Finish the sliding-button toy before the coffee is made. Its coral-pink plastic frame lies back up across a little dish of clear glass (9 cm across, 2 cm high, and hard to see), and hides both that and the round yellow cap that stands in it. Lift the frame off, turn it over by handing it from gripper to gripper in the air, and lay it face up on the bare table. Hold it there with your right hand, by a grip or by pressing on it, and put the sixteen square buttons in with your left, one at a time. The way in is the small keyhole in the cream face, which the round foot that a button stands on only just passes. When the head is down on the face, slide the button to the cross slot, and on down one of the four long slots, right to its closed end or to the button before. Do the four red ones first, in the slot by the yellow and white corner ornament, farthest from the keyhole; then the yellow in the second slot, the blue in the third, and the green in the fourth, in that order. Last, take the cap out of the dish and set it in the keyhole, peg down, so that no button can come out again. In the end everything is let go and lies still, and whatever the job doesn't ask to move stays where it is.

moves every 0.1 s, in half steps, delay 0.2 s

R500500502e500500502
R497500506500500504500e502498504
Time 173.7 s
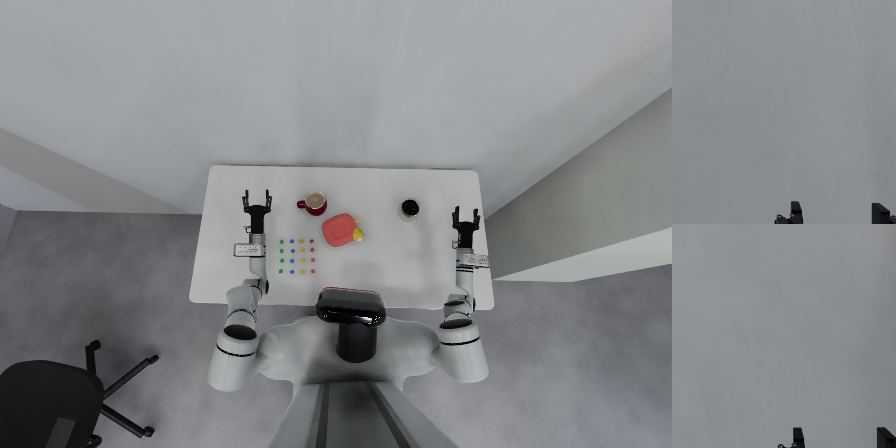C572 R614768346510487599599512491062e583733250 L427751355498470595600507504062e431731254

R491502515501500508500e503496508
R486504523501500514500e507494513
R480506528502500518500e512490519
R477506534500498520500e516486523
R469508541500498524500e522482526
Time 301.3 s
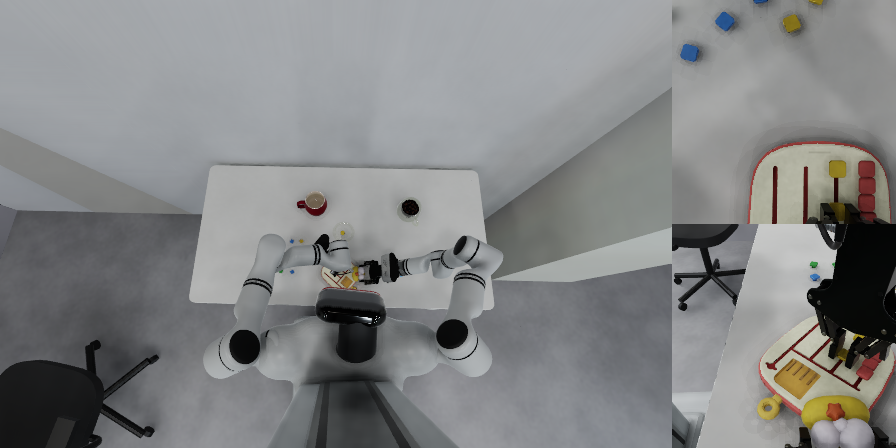C572 R520811292429571500500500600052e586699290 L499810298503600500565498576013e451704286

L485502513
L493500507
L496500504
L496500504500500500514
L496500504500500500509
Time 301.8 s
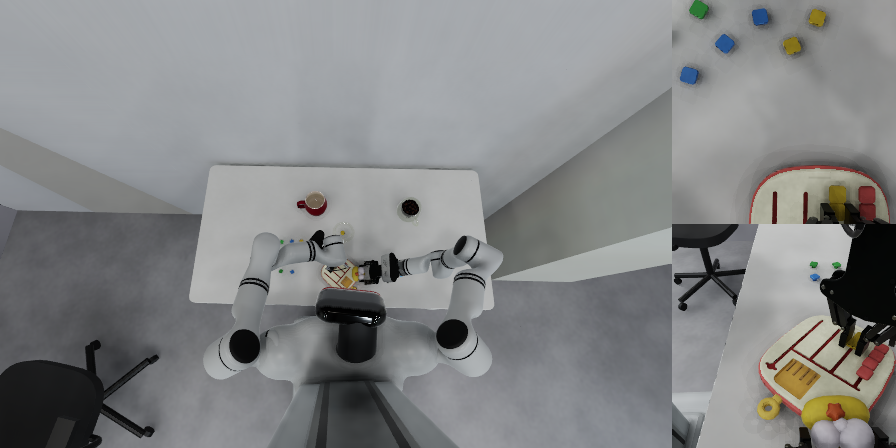C572 R520811292429571500500500600052e586699290 L496810300503600500565498576013e449704287

L496500504500498500506
L498498502
L490476505500496500500
L485452507500492500500
L460466524500482502506
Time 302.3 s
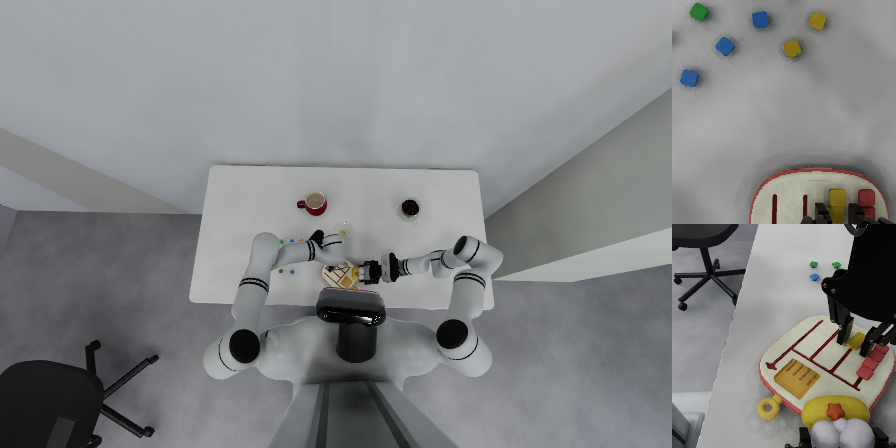C572 R520811292429571500500500600052e586699290 L496808300504600500564498577021e447703287

L439492535500476502506
L437502532500474504500
L440502531500472502500e466486503
L444504529498476502500e470488503
L444504531500478502500
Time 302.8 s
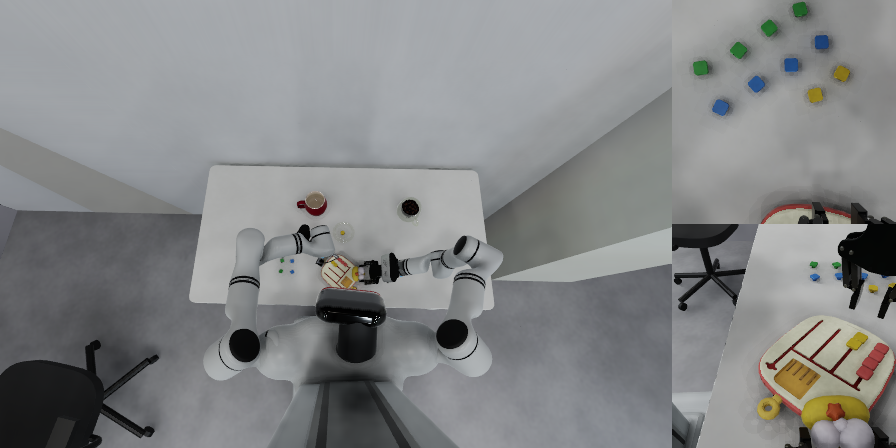C572 R520811292429571500500500600052e586699290 L484804307502600500548499588026e439699288

L464502519500484502500
L471502515500486502500
L475502512500488500500
L475502512500490500500
L481500510500492500500
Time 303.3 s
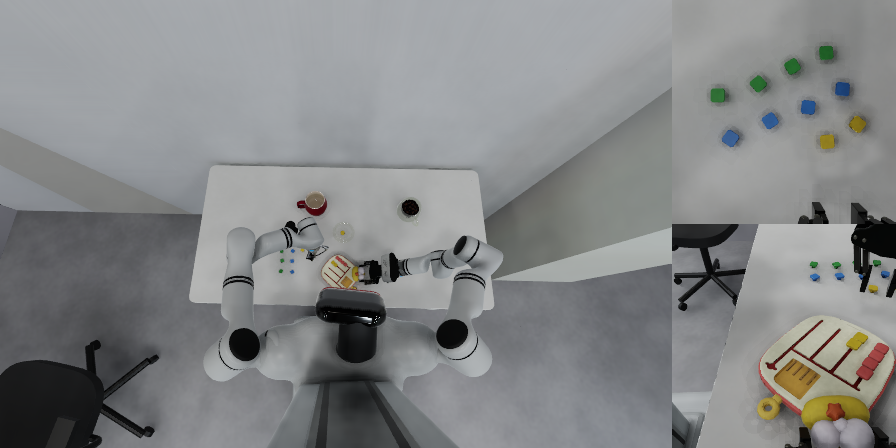C572 R520811292429571500500500600052e586699290 L474805312501600500535499594026e434698288

L487500507500492500500
L487500507500494500500
L487502507500494500500
L487502507500494500500
L489500507500494500500
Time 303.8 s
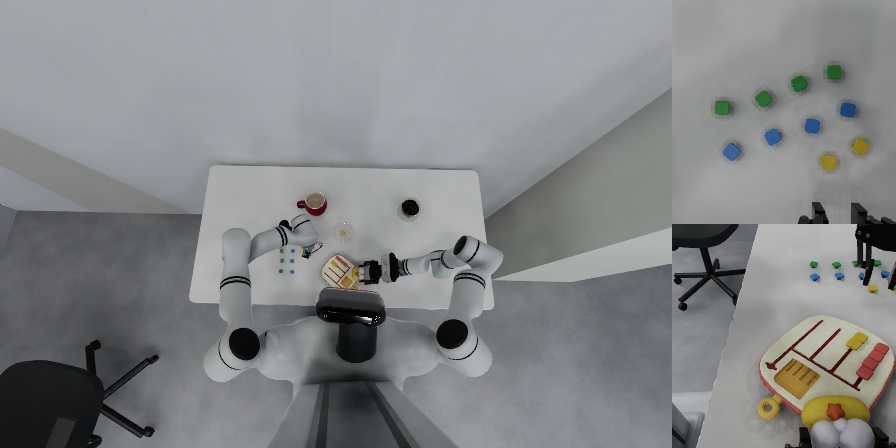C572 R520811292429571500500500600052e586699290 L470806314500600500529499596026e432698288

L492500505
hold
hold
hold
L488508503
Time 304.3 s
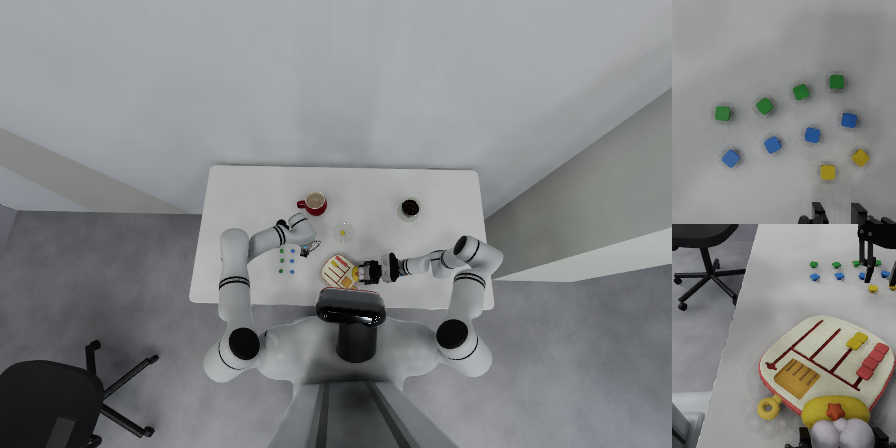C572 R520811292429571500500500600052e586699290 L468806315500600500526499596026e431698287

L476518506
L480514506
L486514503
L490518501
L490520497
L492516499
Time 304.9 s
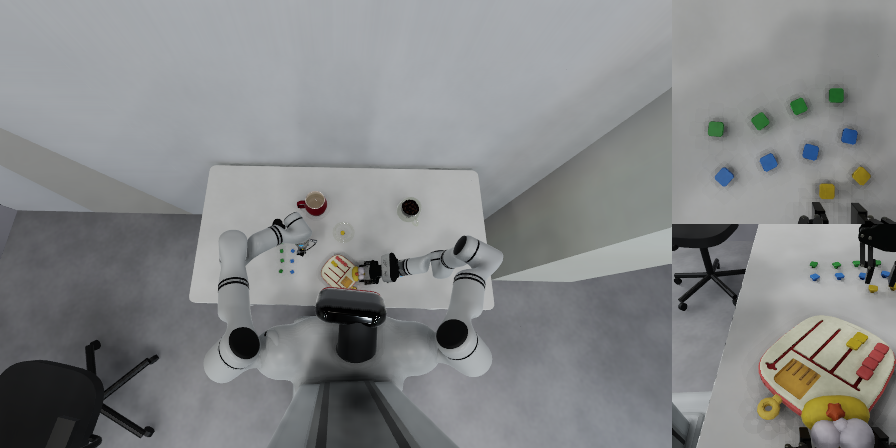C572 R520811292429571500500500600052e586699290 L464809317500600501526499597026e430700286

L494514501
L498514496
L501516494
L502518496
L502512498
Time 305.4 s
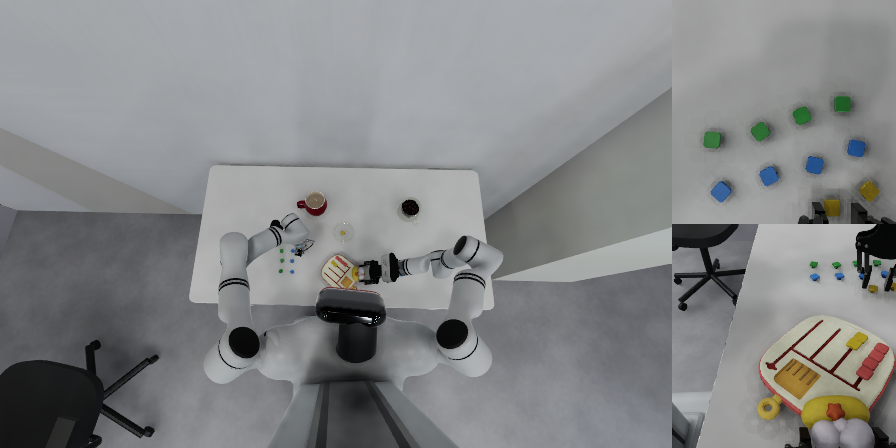C572 R520811292429571500500500600052e586699290 L462813317501600501526499597026e430702286

L504504496
L502502496
hold
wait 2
L502500498498500500481
L502500498498500500481
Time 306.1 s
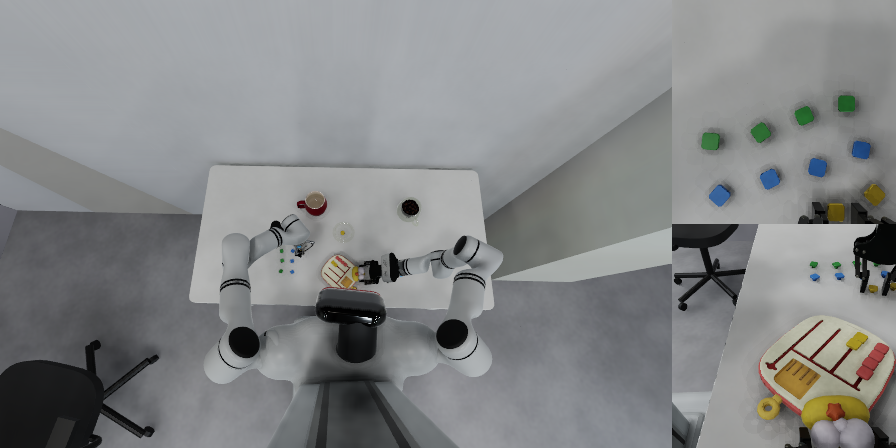C572 R520811292429571500500500600052e586699290 L462814317500600501526499597026e430703285

L502500500500500500489
hold
hold
hold
L500476500
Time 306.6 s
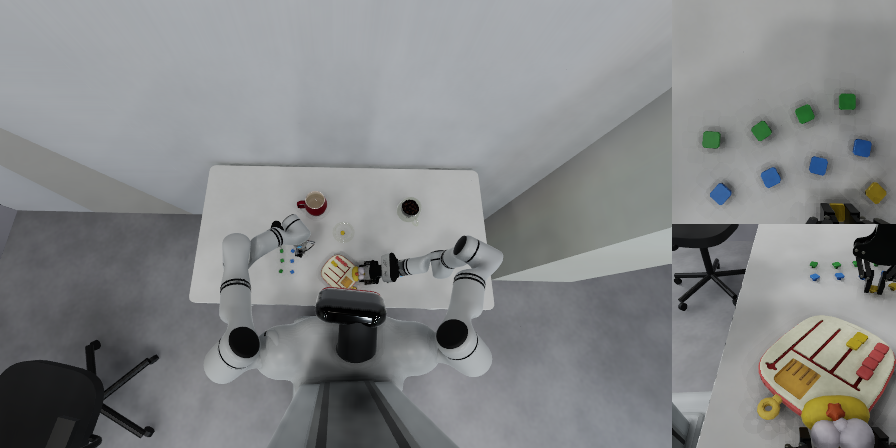C572 R520811292429571500500500600052e586699290 L463814316500600500526500597012e430702286

L500454500
L517454486502506500490
L533468467502512500490
L539478462500516500490
L537488465500514502490
L543496458500514500490
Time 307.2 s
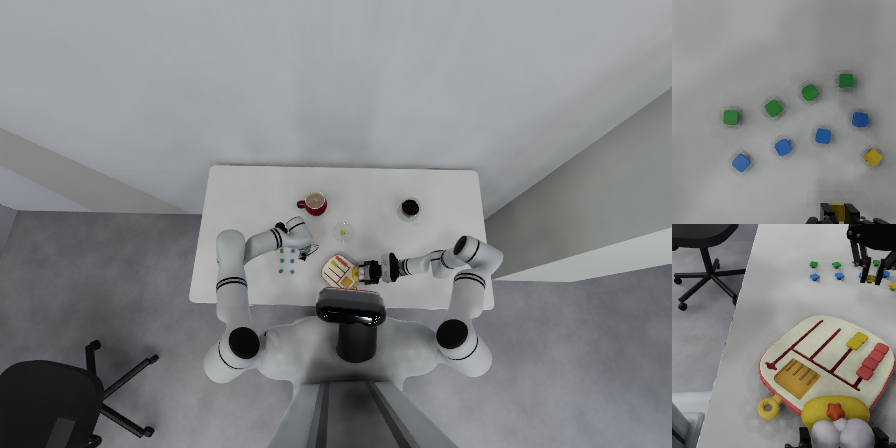C572 R520811292429571500500500600052e586699290 L469806310501600500532500595012e429699287

L552500449500518498490
L550500451500518500490
L552500449500518500490
L552500451500516498490
L552500449500516498490
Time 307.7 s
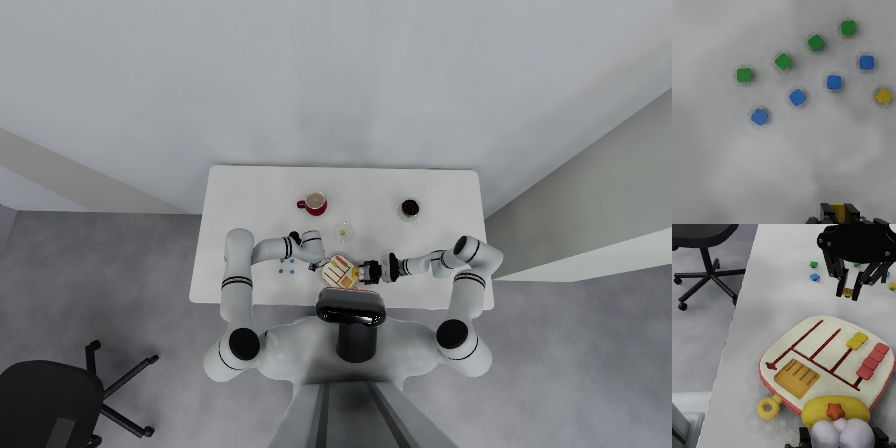C572 R520811292429571500500500600052e586699290 L481805299501600500544499590012e435699288

L552500449502516500490
L552500449500516498490
L550500451500516498490e535522491
L541502458500514500490e535520489
L539502460500512498490
